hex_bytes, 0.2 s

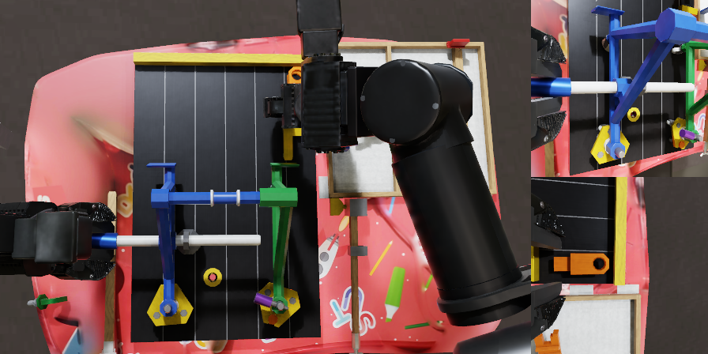R 116 808 219, 2 97 26, 100 -3 4, 39. L -150 773 22, 49 87 0, 1 0 -100, 21. Camera 858, 8 99 14, 100 -8 0

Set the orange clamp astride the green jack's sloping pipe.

8047FE846804802805859800800800800800800F48
